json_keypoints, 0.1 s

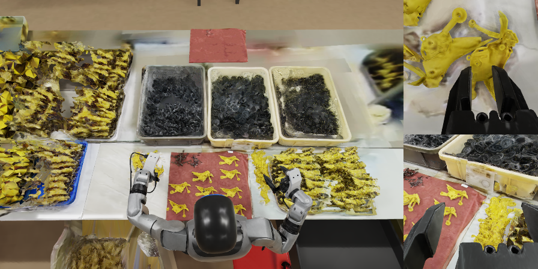R 242 -273 191, 87 40 -30, 39 -92 -8, 84. L 335 266 20, 39 -12 -91, -33 -94 -2, 22. Camera -102 47 1148, 50 -3 -87, -7 -100 -1
{"right": {"points": [138.2, -320.5, 226.5, 221.8, -225.0, 195.0, 262.7, -320.2, 186.4]}, "left": {"points": [287.6, 280.6, 129.1, 328.0, 246.4, 19.4, 341.8, 286.1, 20.1]}}

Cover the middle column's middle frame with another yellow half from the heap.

{"right": {"points": [138.2, -320.7, 226.3, 221.7, -225.0, 195.1, 262.8, -320.1, 186.4]}, "left": {"points": [285.0, 278.9, 124.7, 325.5, 249.4, 14.7, 335.1, 277.2, 14.7]}}
